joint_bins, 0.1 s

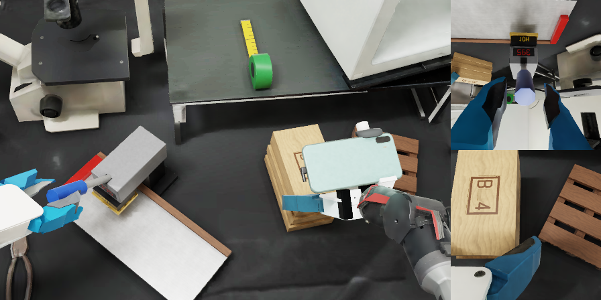R joints -4 76 -49 14 34 116, 366 -277 97, 58 4 -82, 7 -100 0, 124. L joints 17 75 -68 -41 65 26, 377 166 205, 54 -51 -67, 69 72 0, 40. Camera 3 5 918, 50 -12 -85, -15 -99 6

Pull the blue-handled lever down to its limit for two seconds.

127 121 125 127 138 129 250 130 118 130 132 128 116 84
